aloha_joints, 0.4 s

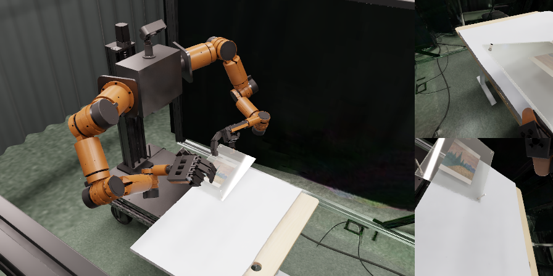R joints 124 -62 2 87 -73 -104 -36, 482 -255 255, 43 64 -64, -87 48 -10, 34, tips -94 -77 145, -94 -112 149, -68 -127 146, -37 -90 42, -19 -109 34. L joints -102 -75 -84 65 -113 -90 -32, 352 124 87, 39 -29 -88, 13 -92 36, 119, tips -96 54 163, -153 181 140, -129 203 139, -37 91 42, -19 109 35. Camera 1210 -1358 1351, -46 68 -56, 83 56 0
[-1.787, -1.312, -1.464, 1.136, -1.971, -1.567, -0.560, 0.79, -0.096, 0.054, 0.163, -0.153, 0.181, 0.140, -0.129, 0.203, 0.139, -0.037, 0.091, 0.042, -0.019, 0.109, 0.035, 2.167, -1.074, 0.029, 1.514, -1.267, -1.820, -0.634, 0.23, -0.094, -0.077, 0.145, -0.094, -0.112, 0.149, -0.068, -0.127, 0.146, -0.037, -0.090, 0.042, -0.019, -0.109, 0.034]

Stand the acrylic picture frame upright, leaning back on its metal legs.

[-1.937, -1.327, -1.454, 1.203, -1.977, -1.576, -0.779, 0.70, -0.096, 0.058, 0.161, -0.144, 0.172, 0.146, -0.120, 0.194, 0.145, -0.037, 0.091, 0.043, -0.018, 0.109, 0.035, 2.167, -1.074, 0.029, 1.514, -1.267, -1.820, -0.634, 0.22, -0.094, -0.078, 0.145, -0.094, -0.112, 0.149, -0.068, -0.127, 0.146, -0.037, -0.090, 0.043, -0.019, -0.110, 0.034]
